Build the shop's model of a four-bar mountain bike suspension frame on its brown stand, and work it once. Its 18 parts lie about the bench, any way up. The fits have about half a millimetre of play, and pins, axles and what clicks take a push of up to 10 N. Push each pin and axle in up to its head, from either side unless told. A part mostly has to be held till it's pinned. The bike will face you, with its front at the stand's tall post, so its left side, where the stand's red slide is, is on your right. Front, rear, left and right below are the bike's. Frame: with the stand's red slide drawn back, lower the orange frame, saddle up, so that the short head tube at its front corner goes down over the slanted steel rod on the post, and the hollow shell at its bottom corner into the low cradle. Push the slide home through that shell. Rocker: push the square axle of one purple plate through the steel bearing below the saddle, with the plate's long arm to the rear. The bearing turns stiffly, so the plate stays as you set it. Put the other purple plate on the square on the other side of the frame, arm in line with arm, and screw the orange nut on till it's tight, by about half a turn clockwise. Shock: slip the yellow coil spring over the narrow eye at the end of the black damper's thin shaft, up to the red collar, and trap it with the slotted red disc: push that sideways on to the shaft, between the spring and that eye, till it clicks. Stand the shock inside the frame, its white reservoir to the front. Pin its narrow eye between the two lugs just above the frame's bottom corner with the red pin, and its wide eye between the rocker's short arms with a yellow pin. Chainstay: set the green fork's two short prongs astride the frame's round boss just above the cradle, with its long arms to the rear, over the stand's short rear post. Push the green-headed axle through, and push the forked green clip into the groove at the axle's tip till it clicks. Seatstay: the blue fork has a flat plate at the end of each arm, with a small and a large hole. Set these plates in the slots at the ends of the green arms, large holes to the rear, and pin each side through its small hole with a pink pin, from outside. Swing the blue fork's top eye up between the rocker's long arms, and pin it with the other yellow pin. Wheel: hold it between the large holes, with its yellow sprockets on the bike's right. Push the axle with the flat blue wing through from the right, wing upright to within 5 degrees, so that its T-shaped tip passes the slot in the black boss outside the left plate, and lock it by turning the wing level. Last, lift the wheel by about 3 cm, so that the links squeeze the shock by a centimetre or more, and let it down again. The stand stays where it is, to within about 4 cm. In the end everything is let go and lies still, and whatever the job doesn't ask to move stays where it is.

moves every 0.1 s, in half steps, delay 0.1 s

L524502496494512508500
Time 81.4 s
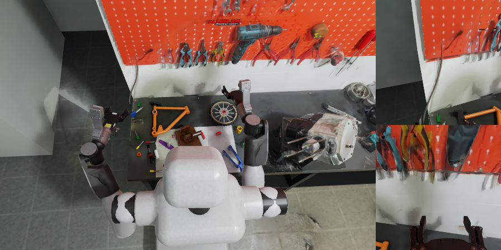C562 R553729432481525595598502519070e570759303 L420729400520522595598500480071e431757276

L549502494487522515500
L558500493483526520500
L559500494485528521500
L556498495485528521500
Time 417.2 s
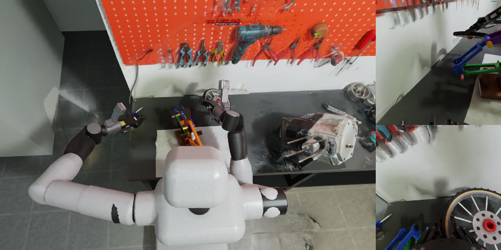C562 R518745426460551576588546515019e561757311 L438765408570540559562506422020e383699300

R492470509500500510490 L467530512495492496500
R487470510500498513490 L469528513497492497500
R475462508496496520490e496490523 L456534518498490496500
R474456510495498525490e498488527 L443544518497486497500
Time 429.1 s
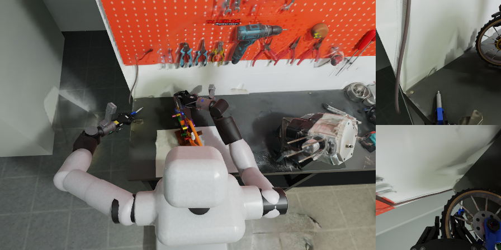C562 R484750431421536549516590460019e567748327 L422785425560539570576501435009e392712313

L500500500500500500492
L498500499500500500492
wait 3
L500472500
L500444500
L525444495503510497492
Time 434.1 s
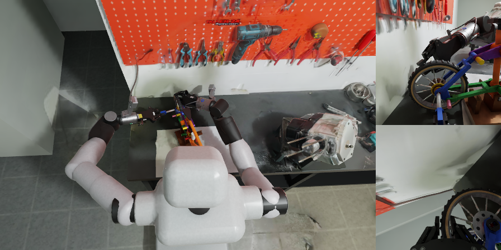C562 R484750431421536549516590460019e567748327 L468766415593522531532498405009e399714323

L512500502
L512500502
L509500502
L513500503
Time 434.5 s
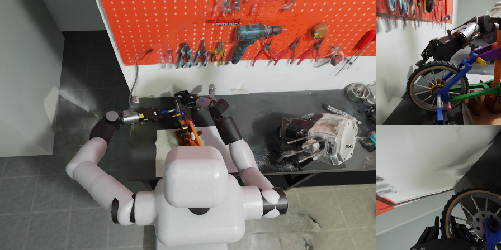C562 R484750432421536549516590460019e567748327 L470766415593522531532498405009e400715324

L517500504
L513500503
L512498502
L515498504
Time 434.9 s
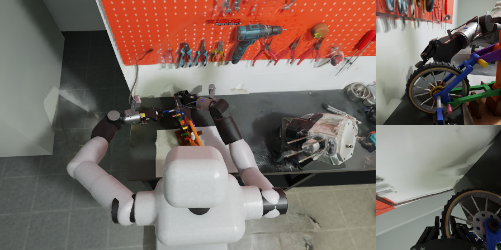C562 R484750432421536549516590460019e567748327 L472766416593522531532498405009e400715324

L513500503
L513500503
L515498504
L513498503
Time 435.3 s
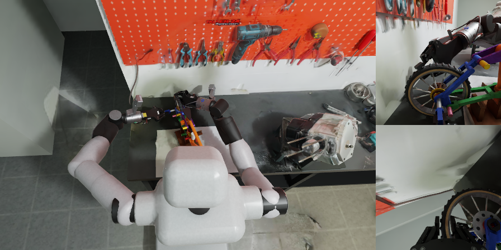C562 R484750432421536549516590460019e567748327 L474766416593522531532498405009e401715325

L513500503
L515500504
L512500502
L509500502
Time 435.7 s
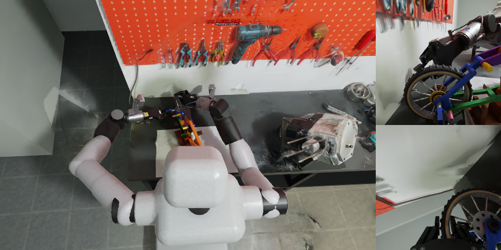C562 R484750432421536549516590460019e567748327 L476766417593522531532498405009e402715326

L509500502
L510498503
L510498503
L512500502
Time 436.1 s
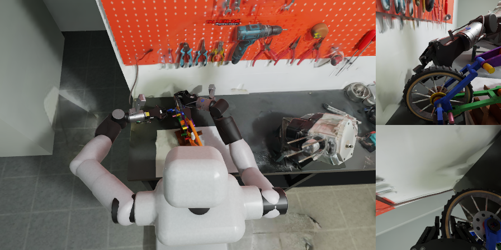C562 R484750432421536549516590460019e567748327 L477766417593522531532497405009e402715326

L512500502
L507500501
hold
hold
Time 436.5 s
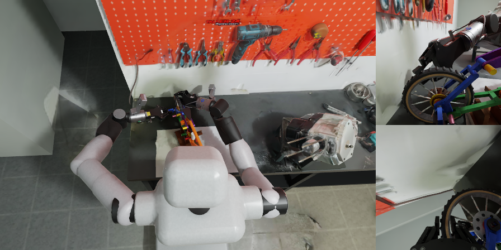C562 R484750432421536549516590460019e567748327 L478766418593522531532498405009e403715327

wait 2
L504498501
L507498501
L509500502
L509500502
L509498502
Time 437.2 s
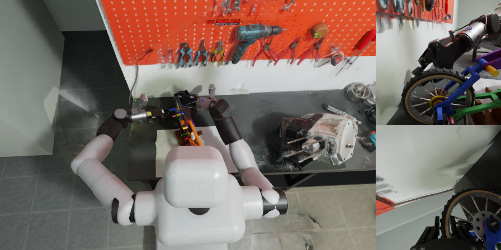C562 R484750432421536549516590460019e567748327 L479766418593522531532497405009e403716327

L506500502
L506500502
L506498502
L504498501
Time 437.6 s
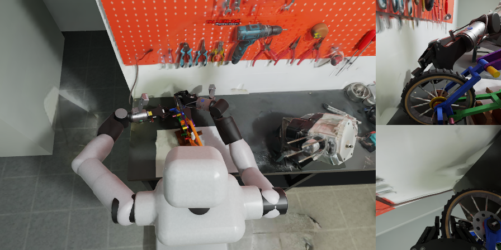C562 R485750432421536549516590460019e567748327 L480766418593522531532498405009e403715327

L504498501
L504498501
L504498501
L504498501
L504498501
L504498501
L504498501
L504498501516500506492
L504498501532500511492
L504498501535500511492
L504498501534498510492
L503498500536498509492
